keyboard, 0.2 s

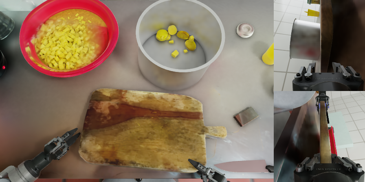R 176 799 29, -80 12 59, 1 -98 21, 24. L -227 815 135, 72 15 68, -1 98 -21, 43. Camera 873, -1 94 34, 100 1 0

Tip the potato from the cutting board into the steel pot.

R> f8 s2 i2 x24 L> a14 r17 s2 i2 q12 j4 z4
